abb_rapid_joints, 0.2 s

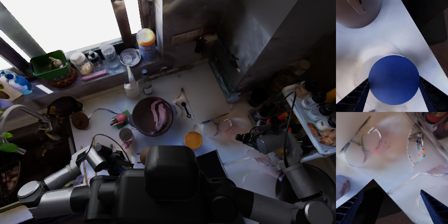R joints 56 -88 -60 -127 -94 72 -48, 247 -432 204, 24 -1 -97, -37 -93 -8, 103. L joints 11 77 -20 -138 65 63 145, 144 235 29, -6 -33 -94, -98 17 0, 82. Camera 31 -7 1263, 34 -1 -94, 0 -100 2
T_ROB_R: MoveAbsJ [56.0,-88.1,-60.0,-127.2,-94.1,71.7,-47.8], vmax, fine, tool0;
T_ROB_R: g_MoveTo 103.4;
T_ROB_L: MoveAbsJ [11.1,76.5,-20.3,-138.3,65.0,62.5,144.9], vmax, fine, tool0;
T_ROB_L: g_MoveTo 81.7;

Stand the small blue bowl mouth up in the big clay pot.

T_ROB_R: MoveAbsJ [54.3,-83.4,-59.2,-127.1,-104.0,69.2,-47.6], vmax, fine, tool0;
T_ROB_L: MoveAbsJ [11.9,84.3,-14.1,-141.1,76.5,59.9,143.3], vmax, fine, tool0;
T_ROB_L: g_MoveTo 50.5;
